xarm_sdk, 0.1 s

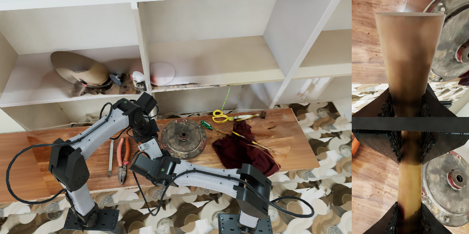R 227 40 154, 73 10 -68, 41 -86 31, 24. L 292 68 146, 0 -33 -95, 41 -86 30, 24. Camera -128 -43 963, 55 2 -83, 4 -100 -1
right.set_servo_cartesian([227.3, 39.9, 154.2, 155.6, -41.8, 42.3])
right.set_gripper_position(216)
left.set_servo_cartesian([292.4, 68.0, 145.7, 162.6, 7.8, 22.8])
left.set_gripper_position(218)

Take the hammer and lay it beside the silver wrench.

right.set_gripper_position(478)
left.set_servo_cartesian([291.5, 68.0, 147.1, 162.1, 7.6, 22.4])
left.set_gripper_position(0)
